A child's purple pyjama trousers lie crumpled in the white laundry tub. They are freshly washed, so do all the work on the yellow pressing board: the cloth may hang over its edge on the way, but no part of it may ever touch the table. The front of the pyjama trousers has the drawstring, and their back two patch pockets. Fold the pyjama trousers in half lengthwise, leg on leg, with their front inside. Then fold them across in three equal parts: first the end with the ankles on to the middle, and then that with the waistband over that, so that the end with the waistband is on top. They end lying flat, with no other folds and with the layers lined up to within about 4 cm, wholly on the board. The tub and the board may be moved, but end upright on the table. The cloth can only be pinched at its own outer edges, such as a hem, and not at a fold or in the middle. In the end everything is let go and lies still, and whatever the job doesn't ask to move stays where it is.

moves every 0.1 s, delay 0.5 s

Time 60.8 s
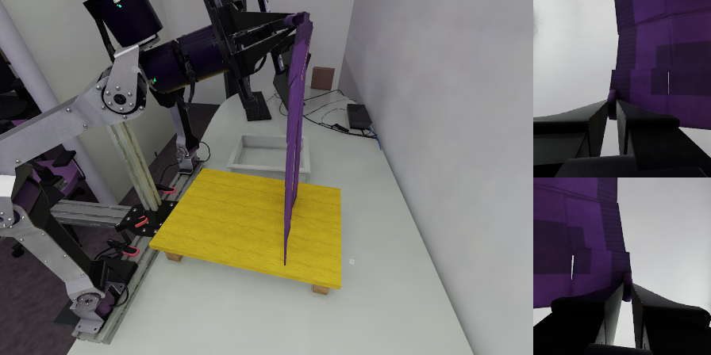C540 R513510340595469504469406512012 L525517403584466457529594483012

R505505498 L501498500
R503504498 L499498501
R502503499 L498497501
R501502499 L499498501
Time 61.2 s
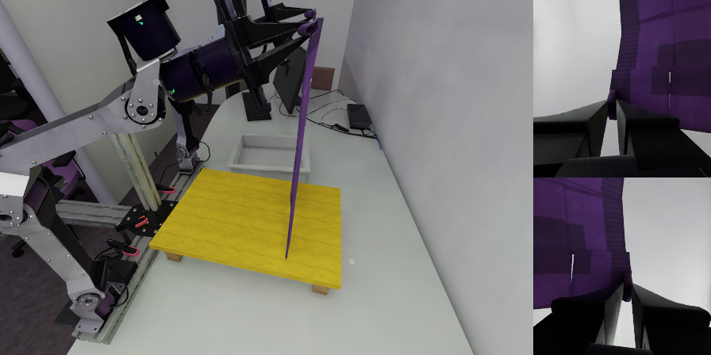C540 R516512339594466500466406508012 L526514403585466459533594490012

R501502499 L499498501
R501502498
R501502499
R501502499
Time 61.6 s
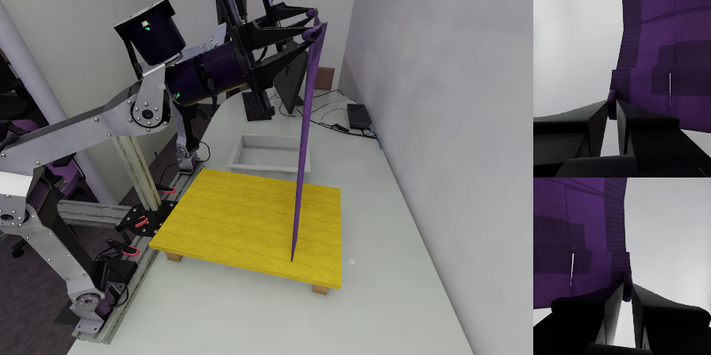C540 R517513339594466500466406508012 L526514403585466459533594491012

hold
hold
hold
hold
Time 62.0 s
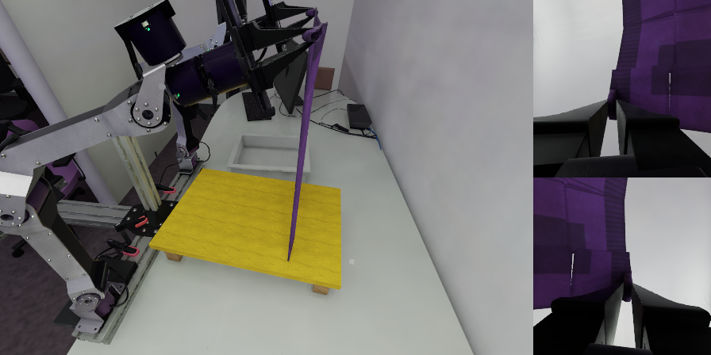C540 R517513339594467500467406508012 L526513403585466459533594491012

hold
hold
hold
hold
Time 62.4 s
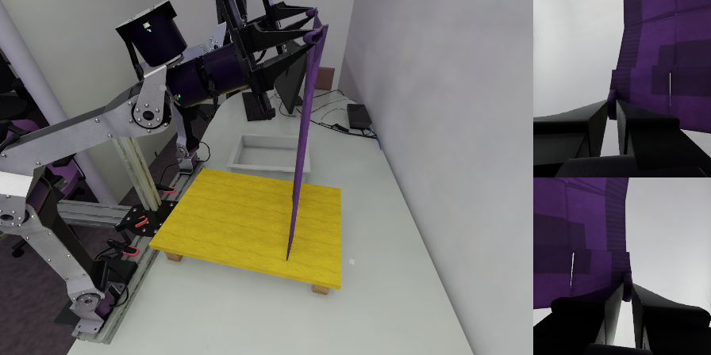C540 R517513338594467500467406508012 L526513403585466459533594491012

hold
hold
hold
hold
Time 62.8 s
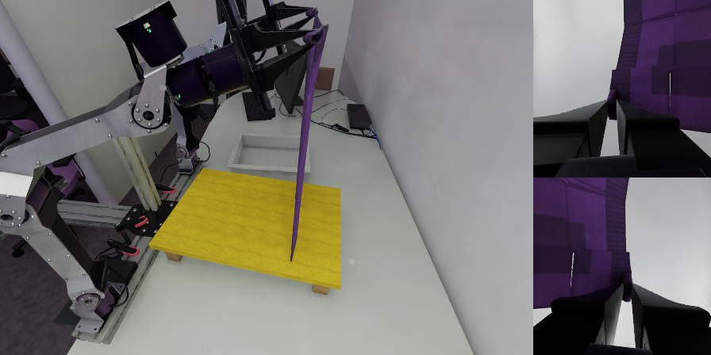C540 R517513338594467500467406508012 L526513403585466459533594491012

hold
hold
hold
hold
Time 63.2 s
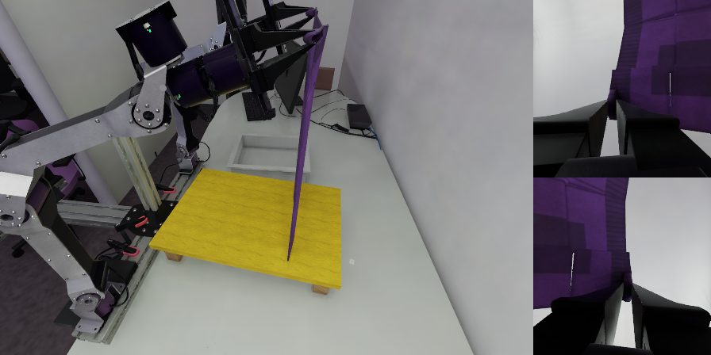C540 R517513338594467500467406508012 L526513403585466459533594491012

hold
hold
hold
hold
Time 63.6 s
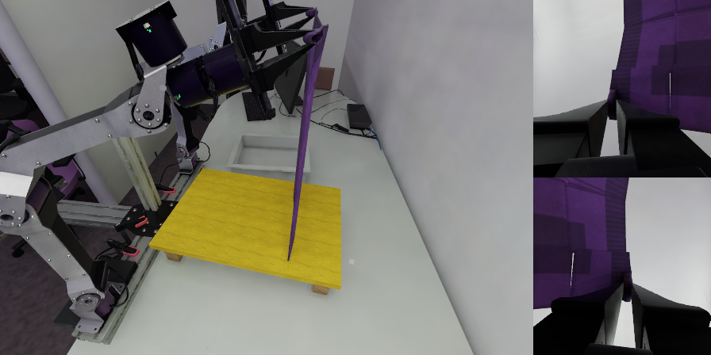C540 R517513338594467500467406508012 L526513403585466459533594491012

hold
hold
hold
hold
hold
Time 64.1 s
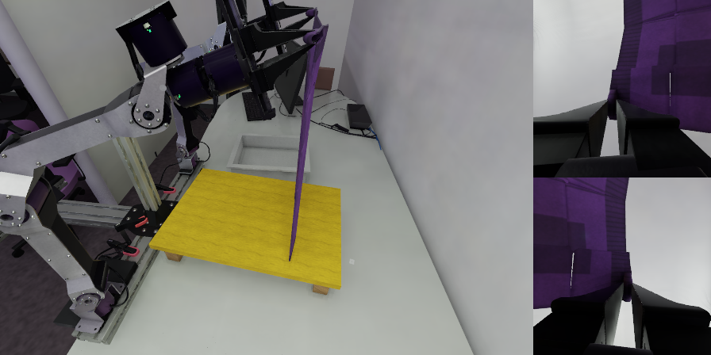C540 R517513338594467500467406508012 L526513403585466459533594491012

hold
hold
hold
hold
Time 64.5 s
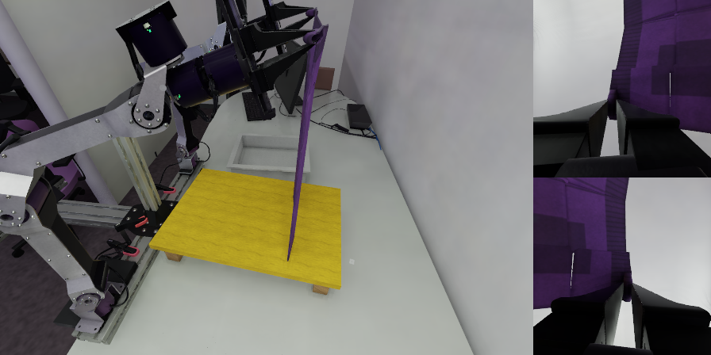C540 R517513338594467500467406508012 L526513403585466459533594491012

hold
hold
hold
hold
hold
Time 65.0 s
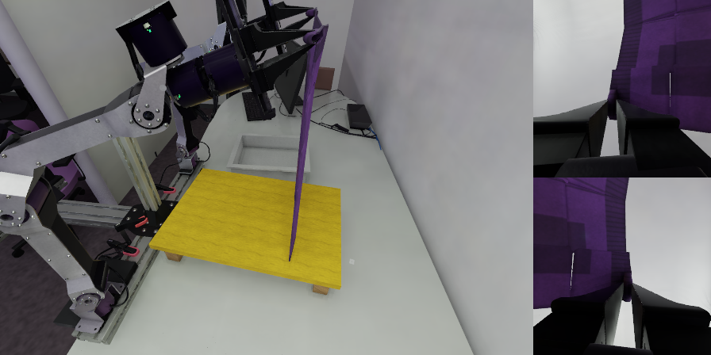C540 R517513338594467500467406508012 L526513403585466459533594491012

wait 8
R506500499500500499490 L506500498500500499490
R512500497500500498490 L511500497500500498490
R528502494499500496490 L527502493500501496490
R540502491498499495490 L540503491500501494490
R550504489498499494490 L551506489500501493490
R554505487498499494490 L555508487500502493490
R554506488498499494490 L555510487499502494490
R552508488498500494490 L553511488499501494490
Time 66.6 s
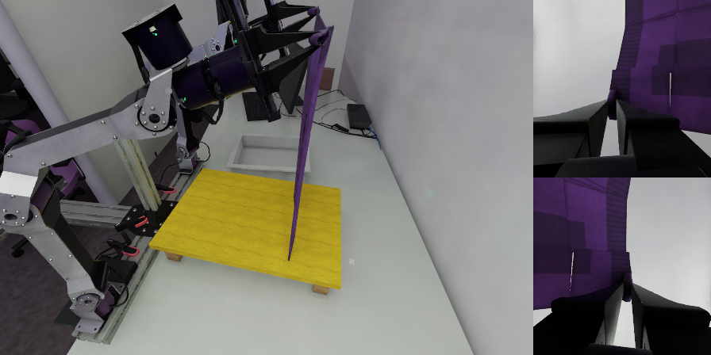C540 R522513337593464500464407508012 L529512402583463458536593490012

R543516490499500495490 L546519489499500495490
R536525492499501496490 L541527491498499497490
R526533495 L536536491498498500490
R518537498500501500490 L531538493498497500490
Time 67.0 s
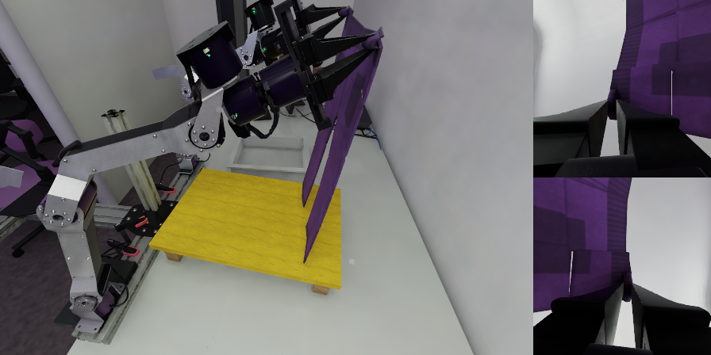C540 R540514333590456502456411510012 L547513398578456457544589490012

R501534502501501503490 L515535497499498503490
R488530505501501506490 L500530500500499506490
R465516508502500509490 L475518506501499509490
R449505513503499510490 L456506511502499510490
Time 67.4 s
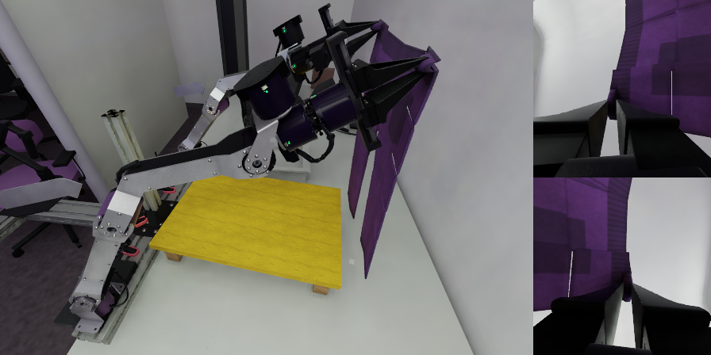C540 R554522330587451502451414511012 L563522394577451458549587489012

R440497514503499510490 L442498513502500510490
R439497514503499510490 L441498515502501510490
R441506514503499511490 L443507515502501512490
R443513514503499511490 L446516514502500513490
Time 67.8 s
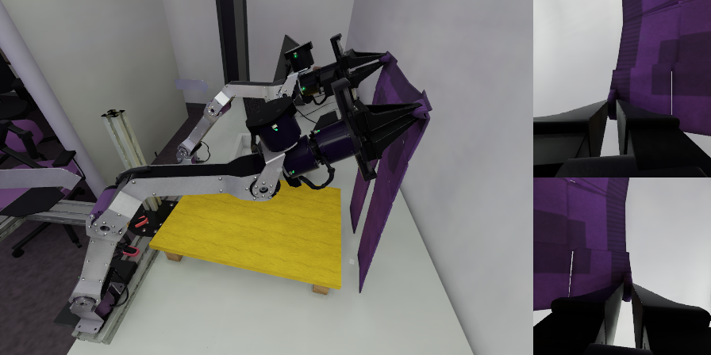C540 R552536330591459499459409510012 L566536394582459460542591491012

R445523514503499512490 L447526513502501513490
R447531513503498512490 L448532513503501512490
R448537512502498513490 L450539513503501513490
R449540512502498513490 L450541513503501513490
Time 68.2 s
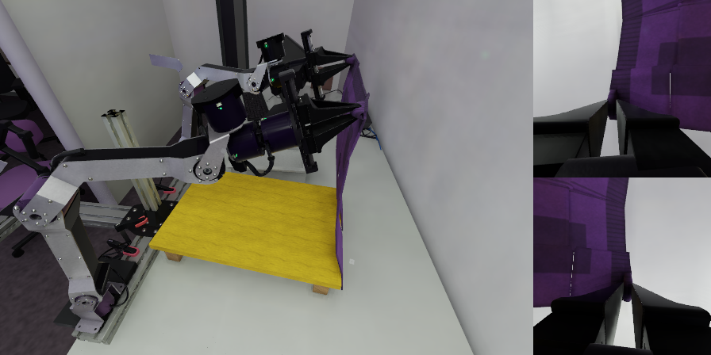C540 R531537335596473498473404506012 L545536399587472459528596494012

R449540512503498513490 L450543513503502513490
R450541512503497513490 L450543513503502513490
R450542512503496513490 L451545513503502514490
R450543512503496513490 L451545513502502514490
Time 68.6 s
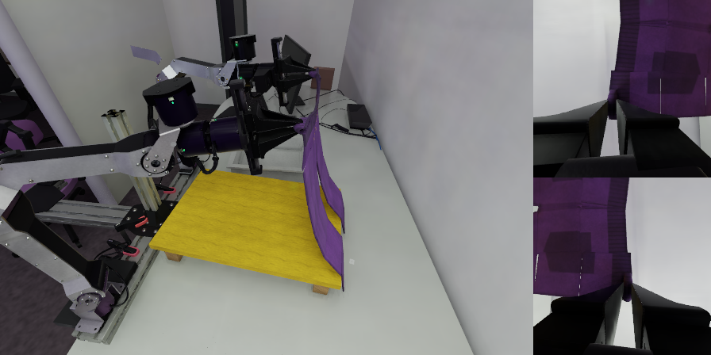C540 R512549339599490498490401502012 L526548403590489457511599497012

R451544512503496513490 L451546513502502514490
R451545512503496513490 L451546512503503513490
R452545511503495512490 L452546512503503513490
R452546512503494512490 L453547513502503513490
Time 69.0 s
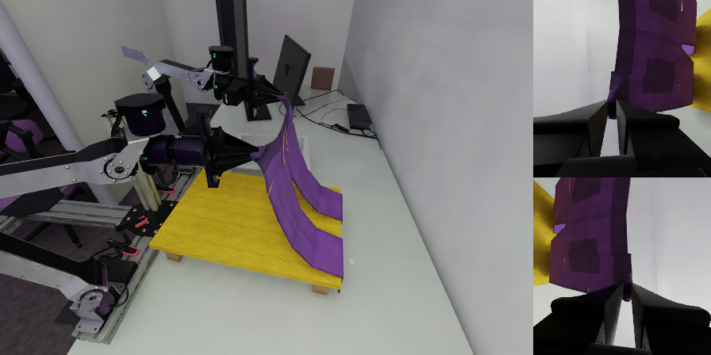C540 R494566343600508500508400497012 L508565407589508455492600502012

R453547511503494512490 L454548512501503512490
R454547511503493511490 L454548512502502511490
R455547511503493511490 L454549512502502511490
R455548511502494511490 L455549511502503512490
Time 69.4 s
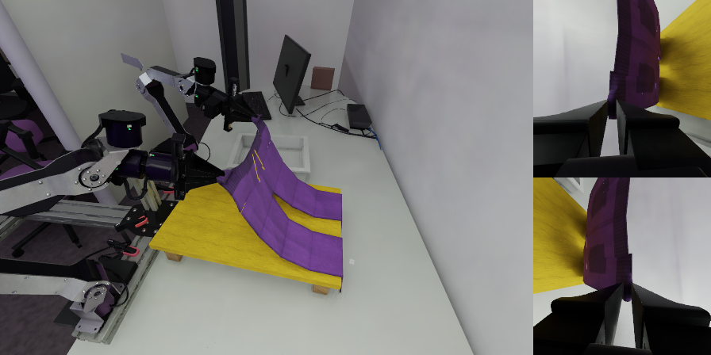C540 R476583348596526505526404492012 L490583411584526453474596506012

R457549511501494511490 L457549511502503512490
R458549511501494511490 L459549510502503512490
R460547509501495512490 L460548509502504512490
R461547509499495512490 L461547509502504512490
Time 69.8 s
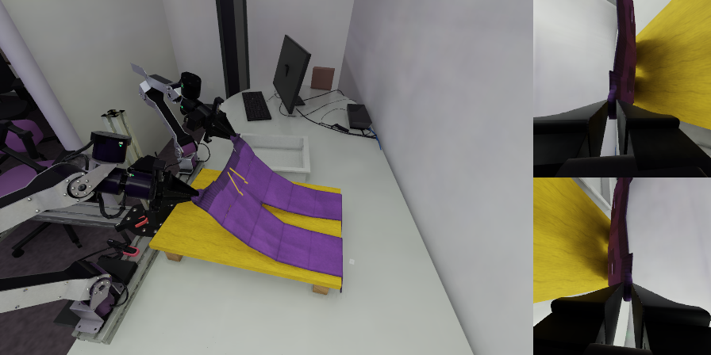C540 R458602352590540513542410486012 L473601416577541452458590509012

R462540509498497510490 L462540508502504511490
R462535509496498509490 L463534508502504509490
R472523507495498506490 L472522505502505505490
R481513505495498503490 L481515503504506502490
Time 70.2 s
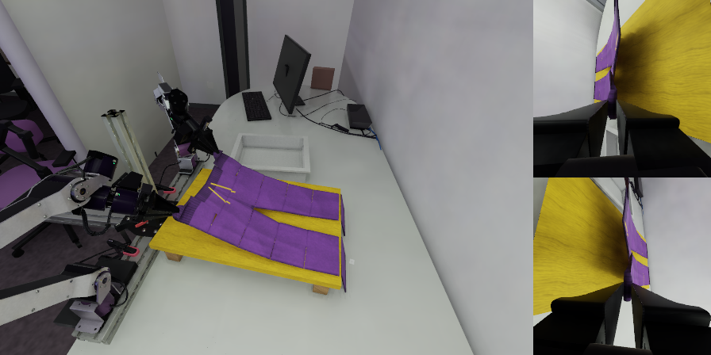C540 R442620355582553521556420481012 L457619419568554450443581511012

R491505502497499502490 L492508502503502501490
R496502502 L497505501
L500503501
R498499501 L500502501
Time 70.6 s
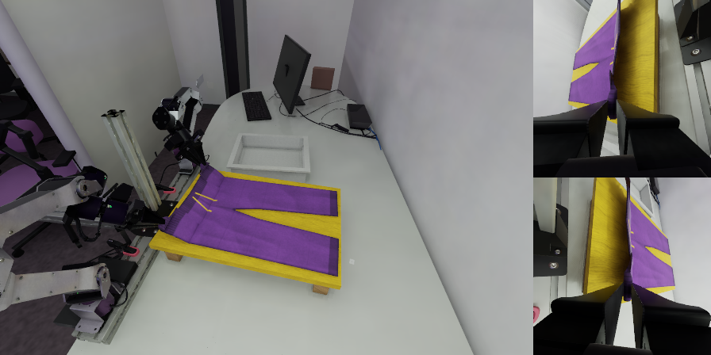C540 R429633358575563522566427482012 L443631422558563448433573512012

R498499501 L500502501
hold
hold
hold
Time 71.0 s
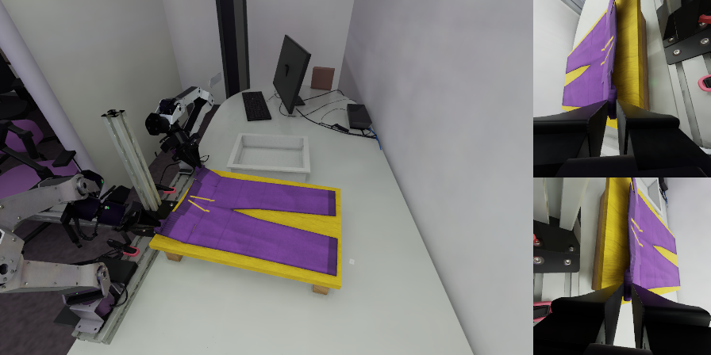C540 R427634359574564521567428483012 L441633423557564448432572515012

hold
hold
hold
hold
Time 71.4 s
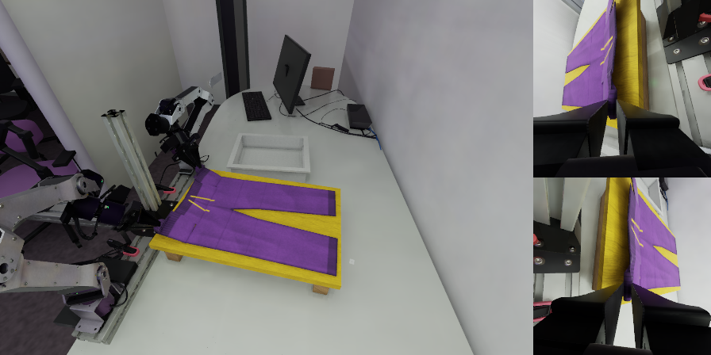C540 R427634359574565520568428483012 L441633423557564449432572515012

R500500500500500500525 L500500500500500500525
R500500500500500500525 L500500500500500500525
R500500500500500500519 L500500500500500500519
hold
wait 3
